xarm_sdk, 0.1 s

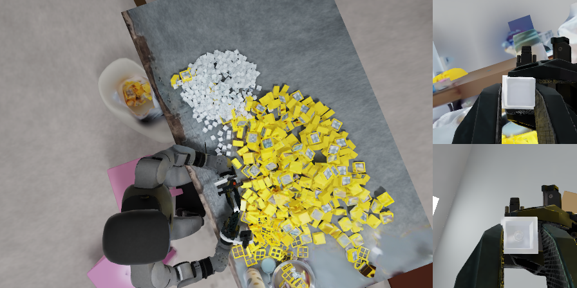R 267 -2 161, 27 87 41, 20 37 -91, 18. L 262 14 166, 27 -91 32, -87 -37 -31, 15. Camera 197 158 1062, 0 9 -100, 100 1 0
right.set_servo_cartesian([267.2, -2.1, 161.2, -65.8, -4.1, -19.0])
right.set_gripper_position(182)
left.set_servo_cartesian([262.0, 13.8, 166.4, -44.0, -63.5, 153.9])
left.set_gripper_position(152)

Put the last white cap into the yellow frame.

right.set_gripper_position(125)
left.set_gripper_position(293)
